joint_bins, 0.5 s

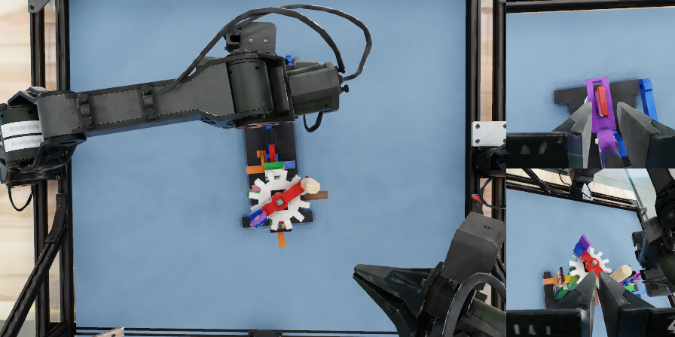R joints 34 93 111 -73 40 19, -112 -103 370, 29 74 -61, 94 -11 32, 3. L joints 10 133 122 -73 -30 -75, 166 8 131, 50 -2 -86, -5 -100 0, 20. Camera 4 2 697, -2 3 -100, 0 -100 -3

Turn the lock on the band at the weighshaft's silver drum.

128 128 128 128 128 128 9 130 128 121 136 128 131 67
